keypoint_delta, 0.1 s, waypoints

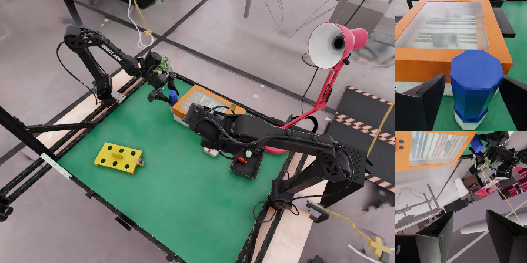R 41 578 465, -19 44 88, -90 -44 3, 34. L -115 814 739, 74 47 -48, -55 1 -83, 56. Camera 914, 0 83 55, 100 0 0

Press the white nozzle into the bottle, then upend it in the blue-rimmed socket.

R500500500503503499495499499 L500500499498498497503498504
